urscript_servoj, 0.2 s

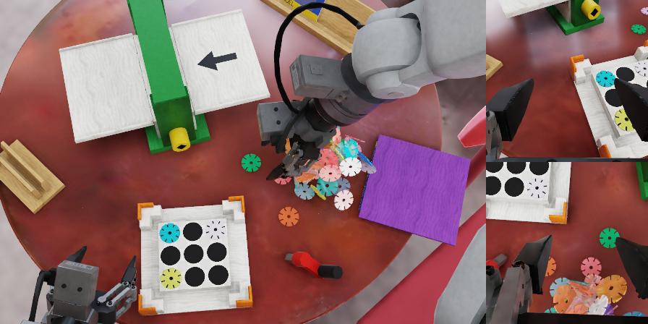R joints -90 -36 15 120 77 -3 -17, 355 -281 132, 25 39 -89, 84 -55 0, 59. L joints 24 -32 46 -128 -57 23 -19, 389 -4 134, 53 -65 -55, -78 -62 -1, 75. Camera 93 -8 971, 31 -26 -91, -65 -76 0
servoj([-1.5623, -0.6346, 0.2651, 2.0907, 1.3378, -0.0565, -0.2923]) # right
rq_move(103) # right
servoj([0.4147, -0.5534, 0.8110, -2.2348, -0.9867, 0.3966, -0.3306]) # left
rq_move(62) # left

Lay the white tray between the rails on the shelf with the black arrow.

servoj([-1.8234, -0.5894, 0.4764, 2.1279, 1.3541, -0.1415, -0.0932]) # right
rq_move(105) # right
servoj([0.4720, -0.4546, 0.7564, -2.2901, -1.0755, 0.3250, -0.4786]) # left
rq_move(64) # left
